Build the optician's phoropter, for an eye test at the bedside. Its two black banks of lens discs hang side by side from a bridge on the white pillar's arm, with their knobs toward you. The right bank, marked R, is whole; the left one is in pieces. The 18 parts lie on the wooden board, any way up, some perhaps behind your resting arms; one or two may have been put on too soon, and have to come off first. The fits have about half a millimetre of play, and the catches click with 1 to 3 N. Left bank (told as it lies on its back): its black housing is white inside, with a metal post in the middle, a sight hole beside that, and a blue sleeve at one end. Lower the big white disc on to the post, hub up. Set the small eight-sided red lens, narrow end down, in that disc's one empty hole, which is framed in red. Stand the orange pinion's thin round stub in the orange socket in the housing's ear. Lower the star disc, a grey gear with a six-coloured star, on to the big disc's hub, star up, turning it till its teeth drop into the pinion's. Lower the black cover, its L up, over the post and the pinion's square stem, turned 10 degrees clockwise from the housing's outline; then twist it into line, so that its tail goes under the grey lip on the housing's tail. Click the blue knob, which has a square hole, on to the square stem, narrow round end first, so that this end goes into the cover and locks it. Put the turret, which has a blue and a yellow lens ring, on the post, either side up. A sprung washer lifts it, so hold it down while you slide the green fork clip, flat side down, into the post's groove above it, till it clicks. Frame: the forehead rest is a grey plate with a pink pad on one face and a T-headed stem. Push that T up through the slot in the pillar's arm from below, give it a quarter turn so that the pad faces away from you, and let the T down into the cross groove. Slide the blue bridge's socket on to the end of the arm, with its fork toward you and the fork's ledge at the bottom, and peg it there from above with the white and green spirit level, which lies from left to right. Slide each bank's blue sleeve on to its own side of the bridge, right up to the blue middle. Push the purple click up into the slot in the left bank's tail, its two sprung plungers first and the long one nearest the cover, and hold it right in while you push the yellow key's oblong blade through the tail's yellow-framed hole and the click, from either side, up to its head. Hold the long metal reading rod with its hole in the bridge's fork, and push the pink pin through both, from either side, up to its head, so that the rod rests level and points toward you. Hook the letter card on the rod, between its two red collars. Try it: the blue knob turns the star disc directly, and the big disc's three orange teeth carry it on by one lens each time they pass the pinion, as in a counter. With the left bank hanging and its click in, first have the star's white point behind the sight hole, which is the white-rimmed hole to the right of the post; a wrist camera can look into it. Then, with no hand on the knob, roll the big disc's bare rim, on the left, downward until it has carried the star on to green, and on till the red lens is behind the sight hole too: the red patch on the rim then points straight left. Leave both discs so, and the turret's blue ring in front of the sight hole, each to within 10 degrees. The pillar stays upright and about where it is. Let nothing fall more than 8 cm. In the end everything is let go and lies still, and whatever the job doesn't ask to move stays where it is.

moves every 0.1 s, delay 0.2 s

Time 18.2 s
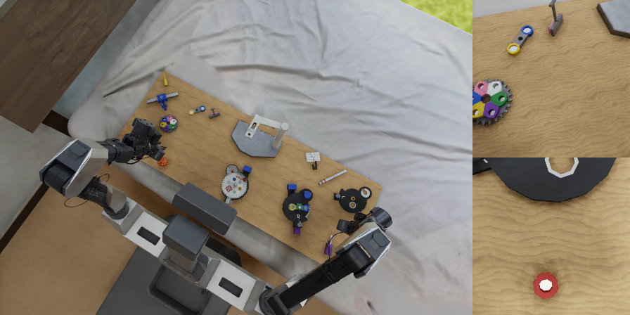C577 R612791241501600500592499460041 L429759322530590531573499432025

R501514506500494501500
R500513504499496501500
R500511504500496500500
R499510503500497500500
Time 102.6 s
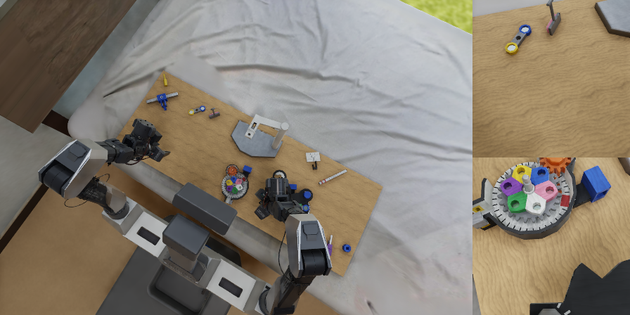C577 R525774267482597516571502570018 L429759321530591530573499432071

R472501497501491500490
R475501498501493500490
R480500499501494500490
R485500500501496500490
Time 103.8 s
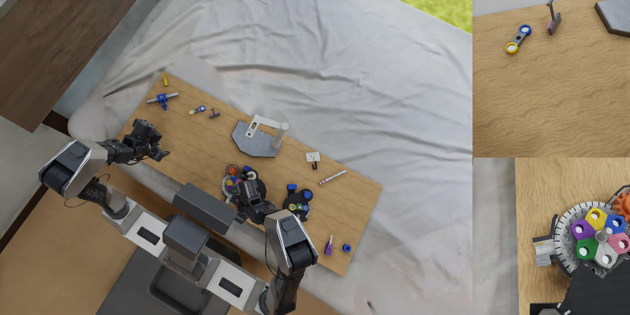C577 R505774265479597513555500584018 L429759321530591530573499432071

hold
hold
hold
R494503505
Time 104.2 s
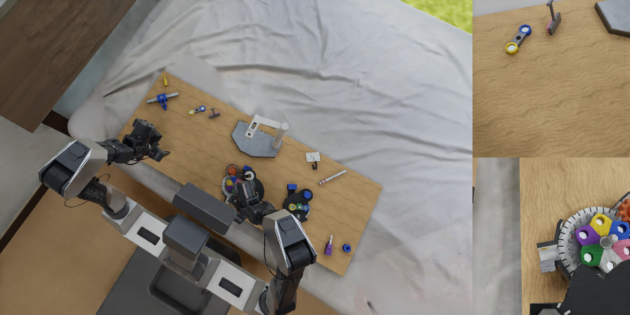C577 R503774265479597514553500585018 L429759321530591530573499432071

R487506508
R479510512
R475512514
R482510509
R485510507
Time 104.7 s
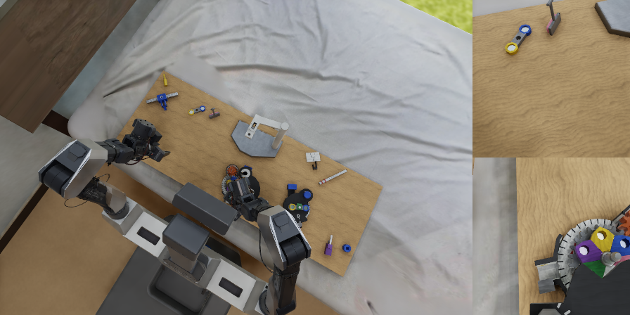C577 R498776269478596515554499584018 L429759321530591530573499432071

R487510507
R486510508
R491508504
R494507503
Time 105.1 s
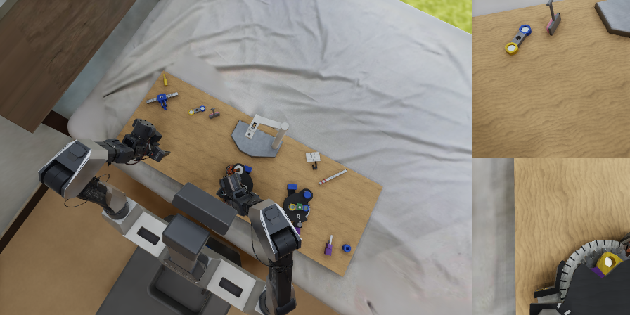C577 R492779272478596515554500584018 L429759321530591530573499432071

R495507503
R495507503
R495506504
R498506502
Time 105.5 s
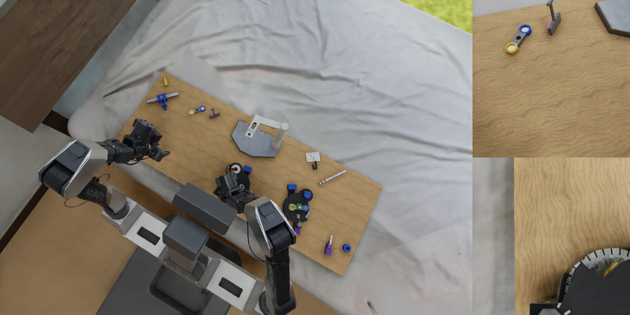C577 R489782273478597514553500585018 L429759321530591530573499432071

R500507501500500499490
R502507500
R502505499
R501502500
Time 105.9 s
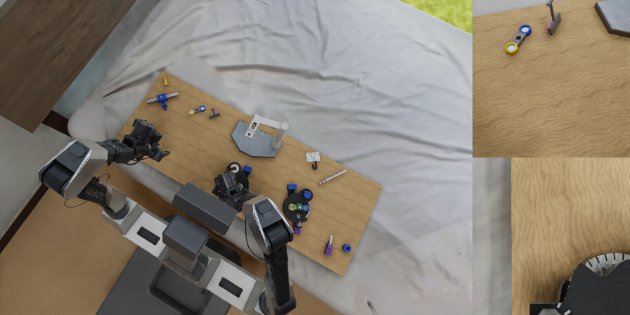C577 R488784274479597514553500585018 L429759321530591530573499432071

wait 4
R502500500499500500490
R503500499499500501490
R502500498
R502499499
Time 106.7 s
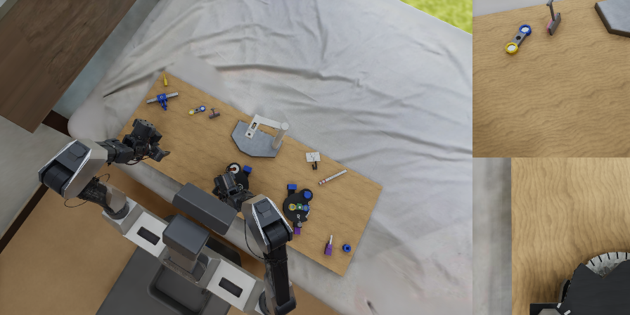C577 R488785274479597514553500585018 L429759321530591530573499432071

hold
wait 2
R500501500
R500503500
R500504500
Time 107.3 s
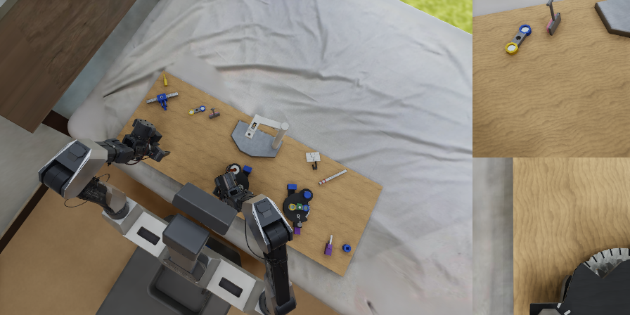C577 R488786273479597513553500585018 L429759321530591530573499432071

R500503501
R500504500
R500504500
R500504500
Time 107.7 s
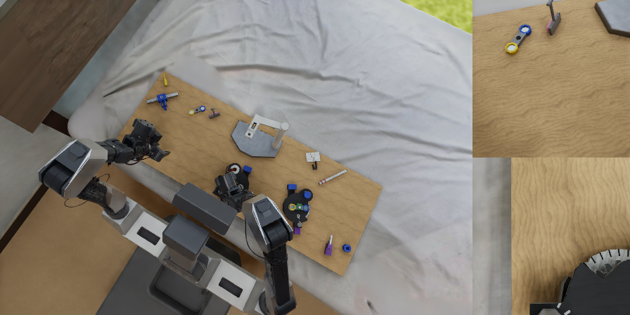C577 R488786274478597514553500585018 L429759321530591530573499432071

R501505500
R501506500
R500508500
R500508500
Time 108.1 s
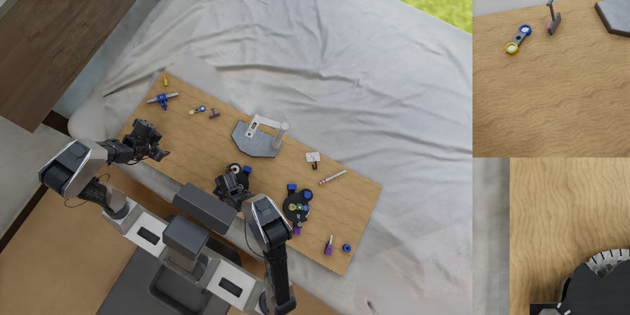C577 R488788274478597514553500585018 L429759321530591530573499432071

R500509499
R500500500
hold
hold
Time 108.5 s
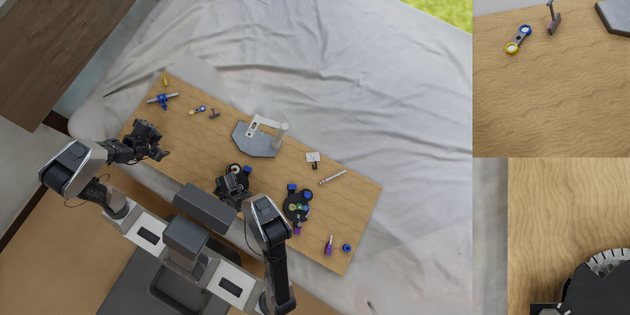C577 R488789274478597514553500585018 L429759321530591530573499432071

hold
hold
R500503500
R500505499
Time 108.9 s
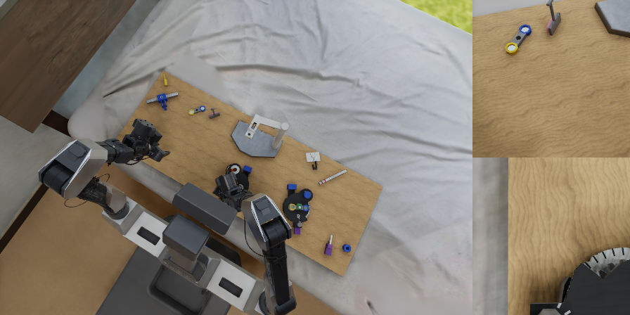C577 R488789274478597514553500585017 L429759321530591530573499432071

R501507499
R501508499
R500506499
R500505499
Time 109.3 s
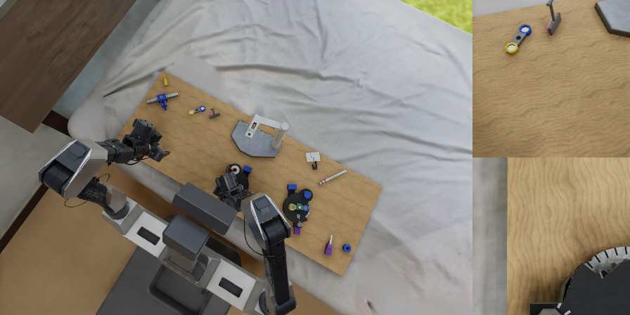C577 R488790274478597513553500585017 L429759321530591530573499432071

R500505499
R501504499
R501503499
R500502499
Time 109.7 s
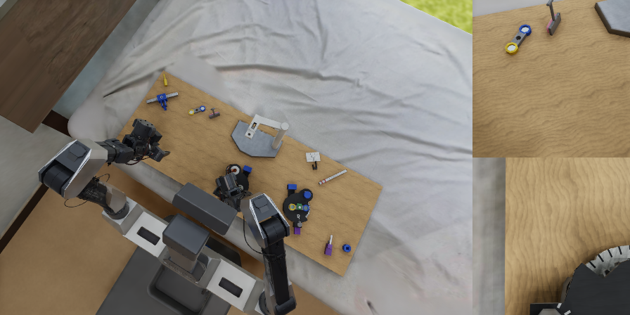C577 R488792274478597514553500585017 L429759321530591530573499432071

R500502499
R501502499
R501502499
R501502499
R501502499
R501500500500499500490
R502497500500498500490
R504496499500495500490
R505496498500492500490
R506497497500490500490
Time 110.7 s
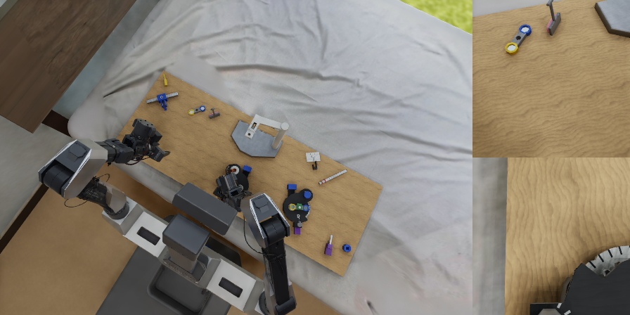C577 R488792274478597513552500585017 L429759321530591530573499432071

R507498496500489500490
R505498497500494500490
R505498498500496500490
R505498498500494500490
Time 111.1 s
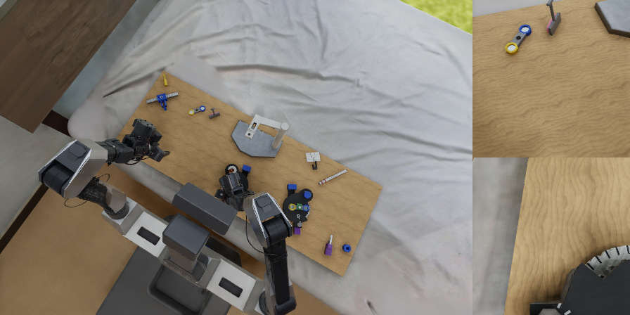C577 R490792272476597510539500592017 L429759321530591530573499432071

R504498499499496500490
R502498500
R502498500
R501498500
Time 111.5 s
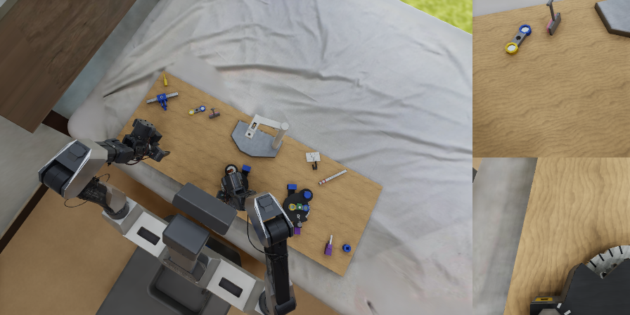C577 R492792272475597508533500594017 L429759321530591530573499432071

R501498500
hold
R501499500500500500514
R501499500500500500509
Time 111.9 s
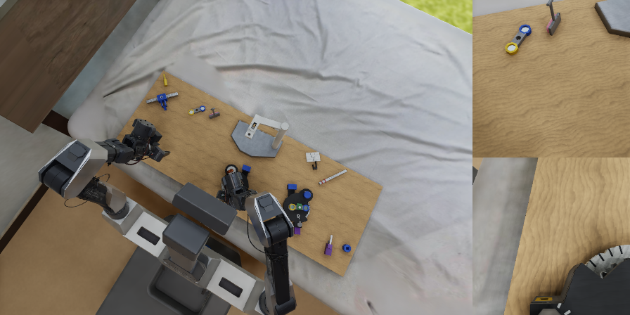C577 R492792272475597508533501594017 L429759321530591530573499432071

R500499500501501500506
hold
hold
hold
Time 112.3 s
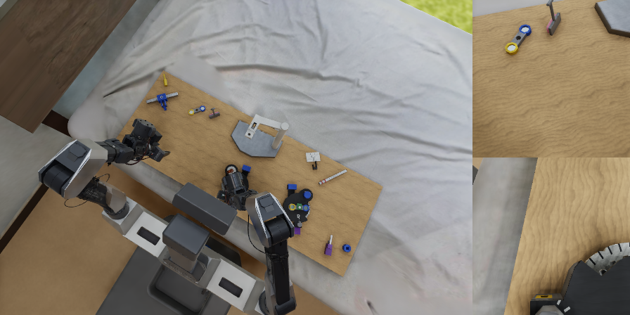C577 R492792272476597507533501594026 L429759321530591530573499432071

hold
hold
hold
hold
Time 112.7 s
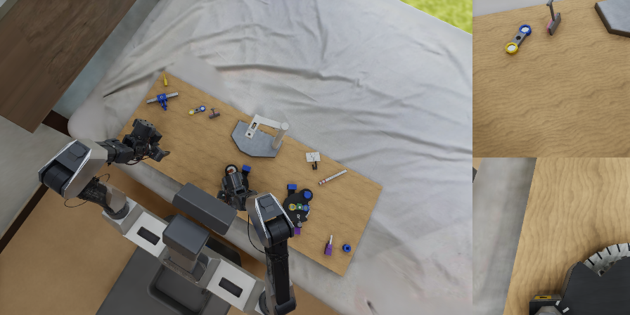C577 R492791272475597508533501594026 L429759321530591530573499432071

R502493499
R505485499
R514479495499501499524
R522478492499501499524
R537484486499503498514
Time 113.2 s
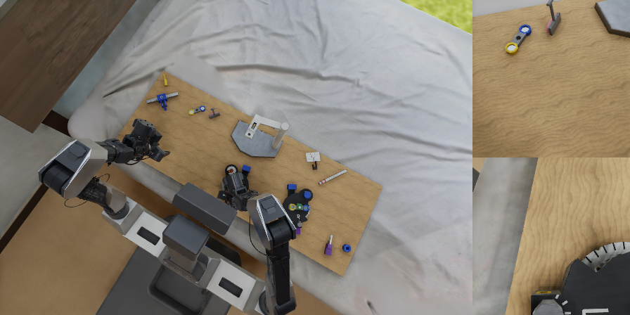C577 R493788271475597508534501594031 L429759321530591530573499432071

R549490482499505497500
R557496478499506496500
R560498478499506496500
R562500476498507496500
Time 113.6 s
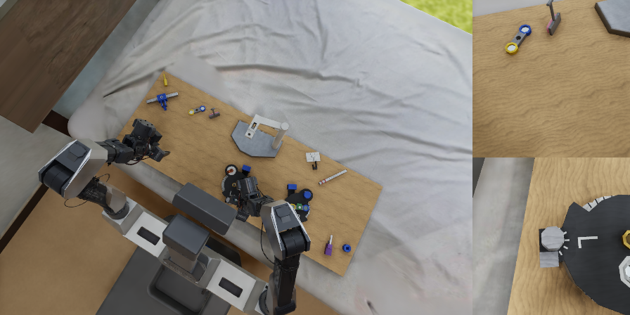C577 R508784265479598507536501593050 L429759321530591530573499432071

R562500477498508496500
R562500476498508496500
R562500476498508497500
R562501475498509497500
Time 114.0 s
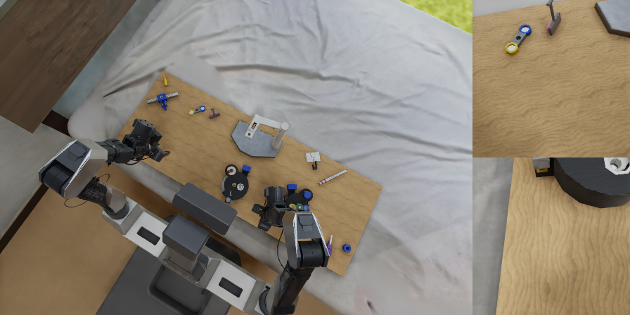C577 R528784257484599505542502591050 L429759321530591530573499432071

R563501475498509496500
R563502474498509496500
R563503474498509497500
R562503472497509498500
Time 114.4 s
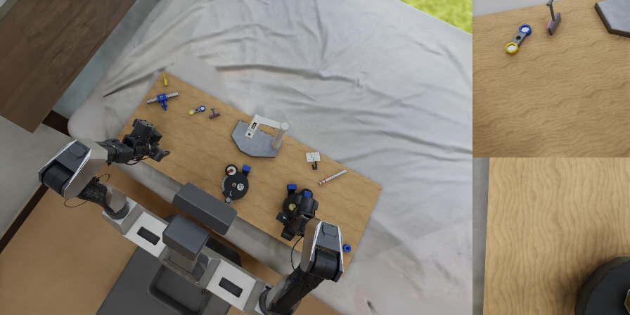C577 R551784248489599504548502588050 L429759321530591530573499432071

R562503473497509497500
R562504472497509497500
R561504472497509498500
R562504471498510498500
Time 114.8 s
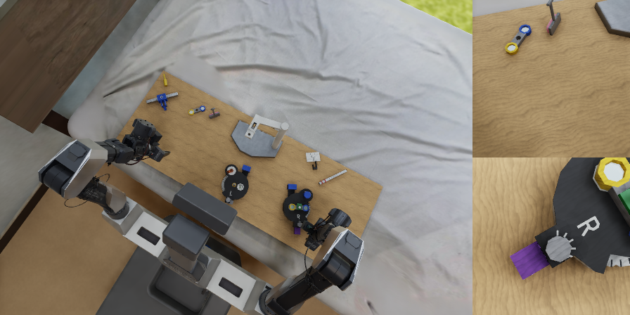C577 R577784237494600503556501583050 L429759321530591530573499432071

R561504471498509498500
R559505471498508498500
R557505473498508498500
R546505476498507499500
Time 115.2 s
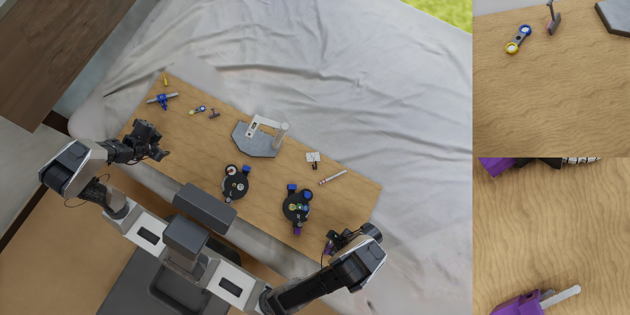C577 R598785229497600502562500578050 L429759321530591530573499432071

R537505480499505499500
R518505488499503501500
R506504494
R499503498
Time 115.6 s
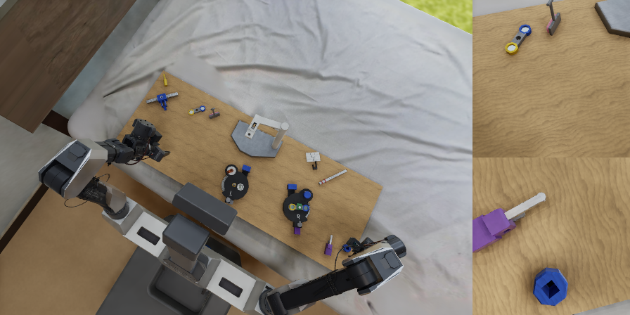C577 R618785220501600501569499573050 L429759321530591530573499432071

R499502500
R499502500
hold
hold
hold
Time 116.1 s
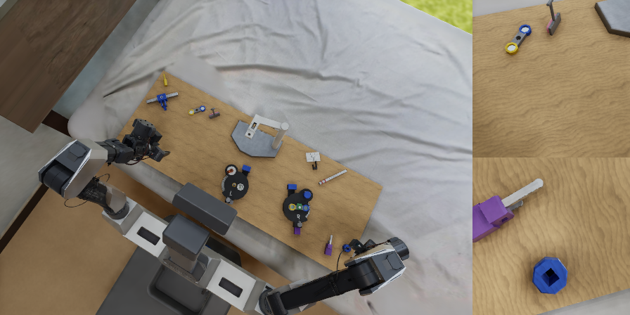C577 R619786219500600500570500572050 L429759321530591530573499432071

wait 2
R498506502505503504500
R497511504510507509500
R496519502511509512500
R497523500510509511500
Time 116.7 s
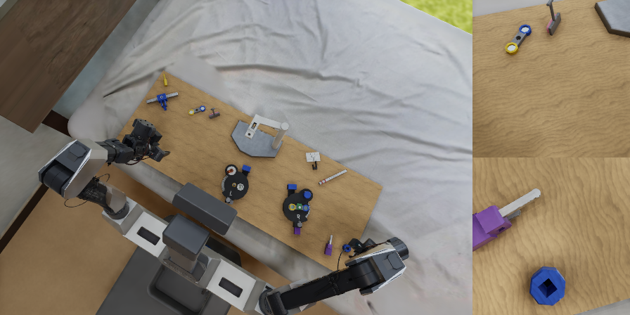C577 R617787221496600506571499571050 L429759321530591530573499432071

R495524501507506508500
R495523502503504505500
R496518502
R497515501
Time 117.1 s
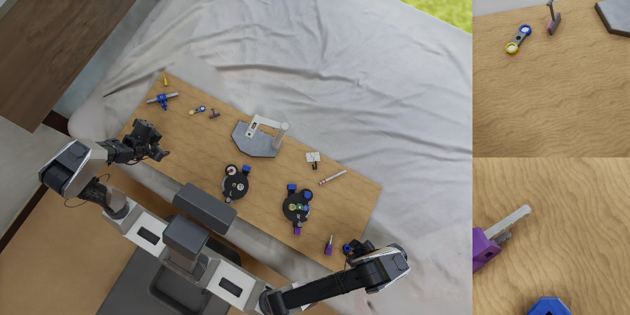C577 R616795223484597519577500564050 L429759321530591530573499432071

R498508501500500500460
R499503500500500500460
R500501500500500500464
R500500500500500500472
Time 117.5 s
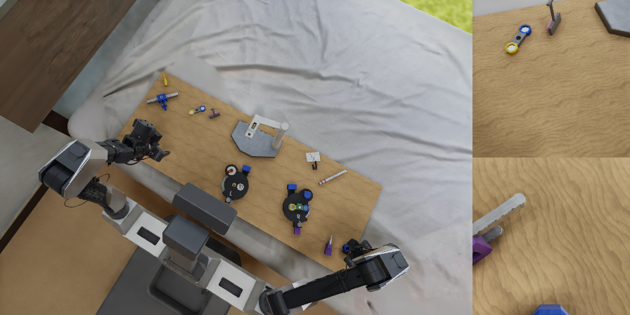C577 R615799223484597520578500563033 L429759321530591530573499432071

R500500500500500500472
R500500500500500500472
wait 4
R502491500 L512507496495506497500
R503482500500500499490 L524513491491512495500
R498475503 L536523487485517492500
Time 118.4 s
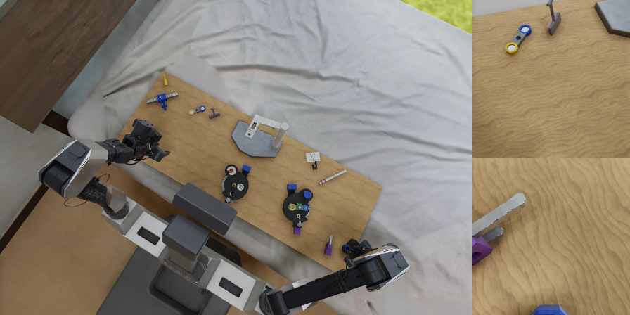C577 R615799223483597519578501563029 L429759321531591529572497431071

R494470506499501498490 L545529483480521490500
R479472512496503500490 L548535480478522489500
R469477517494504501490 L550538478477522488500
R455483526493503501490 L550539477476521488500
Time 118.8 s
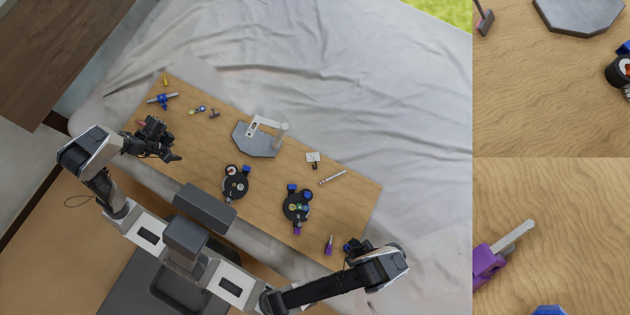C577 R613793224483597519578501562029 L442764317546588507555478419071

R449487529492504500490 L550540477476520488500
R445488532492503499490 L548540477476518488500
R445489532493503498490 L546540477477516488500
R444489532495503497490 L537535480481512490500
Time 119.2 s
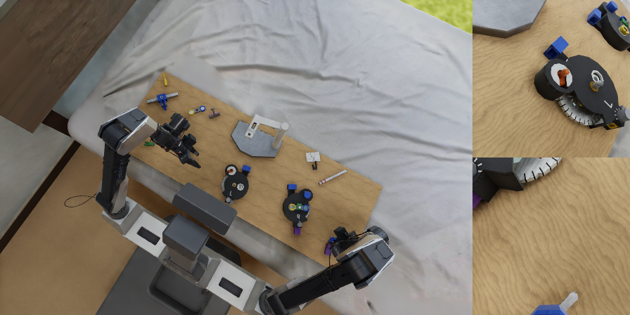C577 R598787231482598510584511553029 L463774310560573467521446419071

R443490532496503496490 L529530482484509493500
R443490532498503495490 L514519488491505497500
R443490532499503495490 L504511494497502500500
R443490531500503495490 L500504498
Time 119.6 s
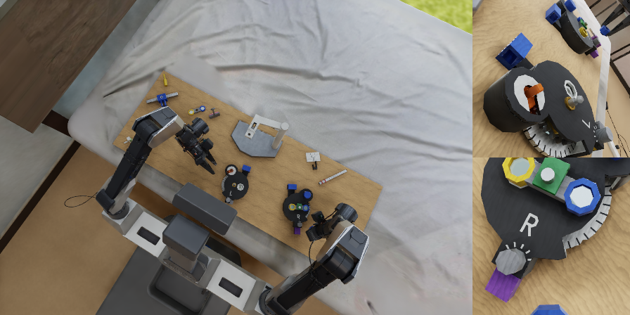C577 R575784243487599500591512540029 L479786303563550440496425434071

R443490532501503495490
R442491531502504496490
R441493531503504496490
R441493529504504496490
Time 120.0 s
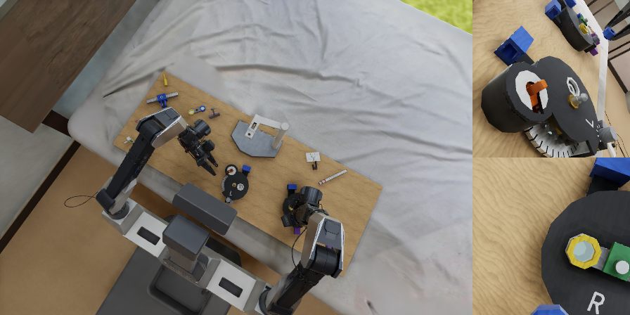C577 R556782253494600498595507531029 L479787302562549439496424435071

R441494528504505497490
R441494528505506498490
R441494529507506498490
R440494528508506499490
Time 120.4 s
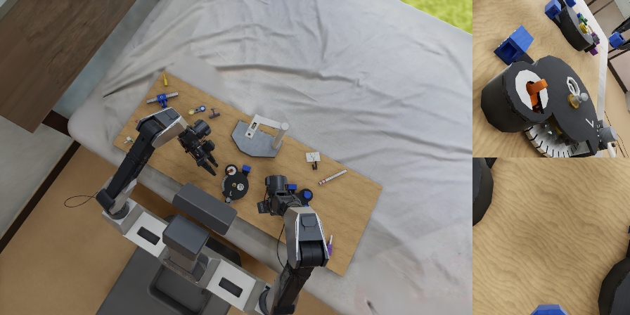C577 R533778266501600506599498517029 L480787302562549438496424436071

R441495527508507500490
R443495526508507501490
R445495525509507502490
R454497520508506502490
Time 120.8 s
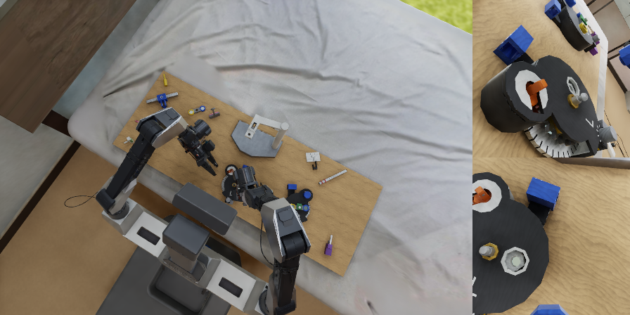C577 R514775277503599515600496504029 L480787302562549438496424436071

R463498515506504502490
R480500508503502501490
R493500502
hold
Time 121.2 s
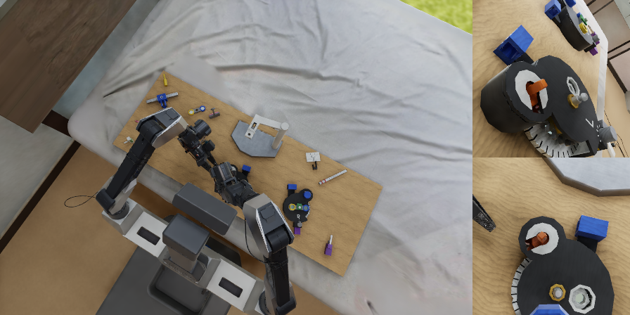C577 R496773285502597526600499493029 L480787302562549438496424436071

hold
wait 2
R503504508
R504508516499500500490
R504514526
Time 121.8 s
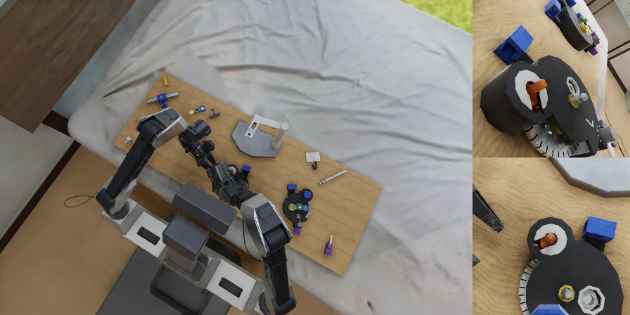C577 R494773286502596527600500494029 L480787302562549438496424436071

R505518529
R503515520
R503515516
R502513516
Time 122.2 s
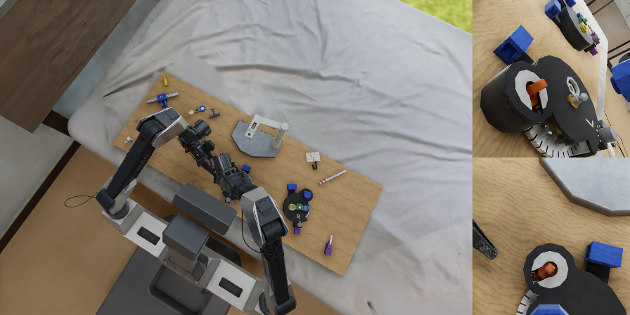C577 R495777295502596527600500493029 L480787302562549438496424436071

R502513516
R503511510
R502511508
R501509507
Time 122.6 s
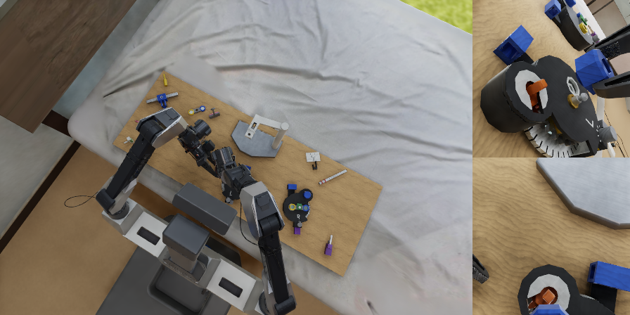C577 R495781301502596527600499493029 L480787302562549438496424436071

R501509506
R501509504
R501507503
R501507502
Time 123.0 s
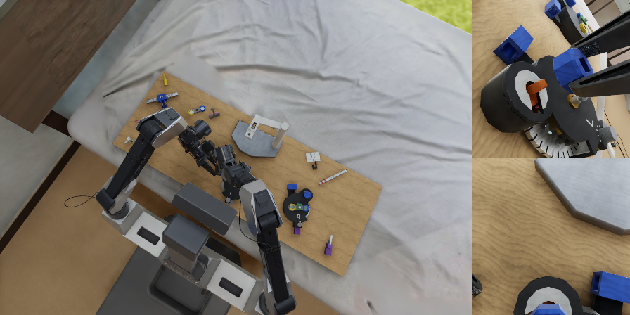C577 R496783304503596526600499493029 L480787302562549438496424436071

R501508501
R501507500
R501504501
R500503500
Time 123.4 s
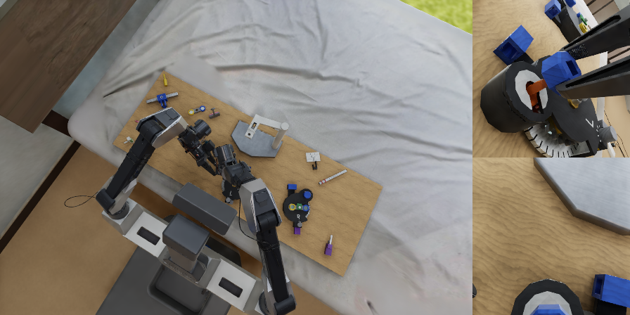C577 R496785304503596526600499493029 L480787302562549438496424436071

hold
hold
hold
hold
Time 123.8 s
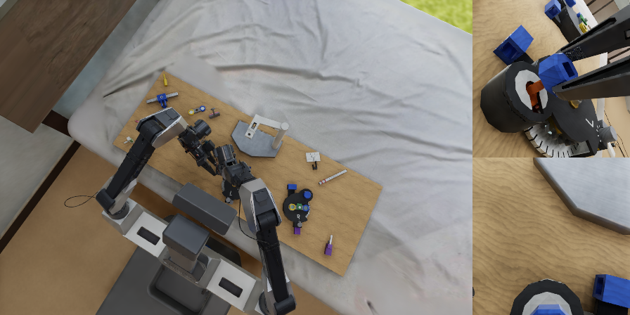C577 R496786304503596526600499493029 L480787302562549438496424436071

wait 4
R500499501499500501490
hold
hold
hold
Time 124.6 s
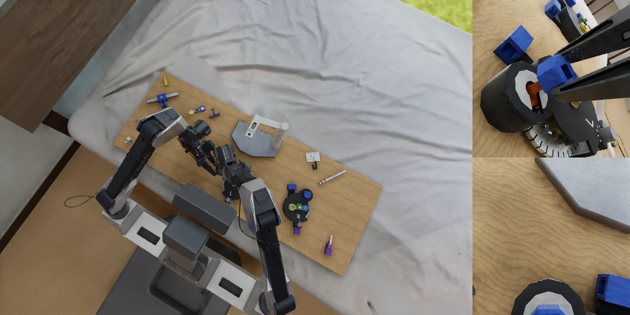C577 R496786304502597526600500494029 L480787302562549438496424436071

hold
hold
R499500500
hold
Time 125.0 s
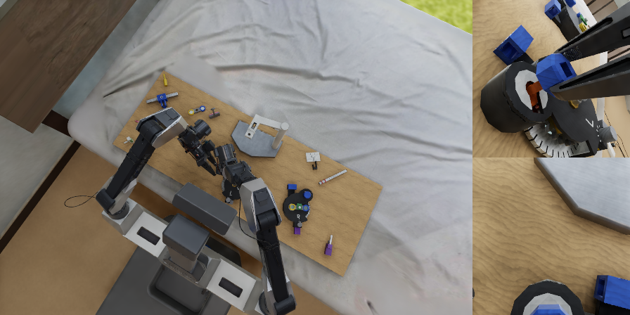C577 R496786305502597525600500494029 L480787302562549438496424436071

R499502500
R499503500499500500490
R499503500
R499503500
R500504500
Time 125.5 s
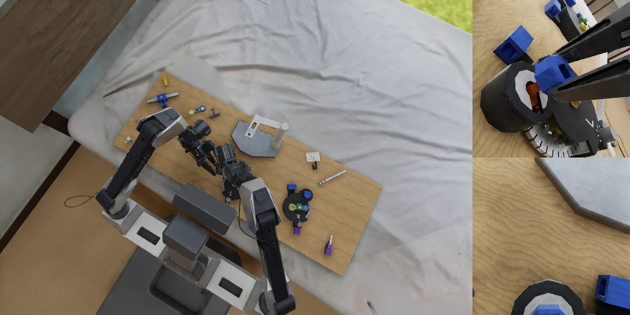C577 R496787305502597525600500494029 L480787302562549438496424436071

R500505499
R500506499
R500506500
R501507500
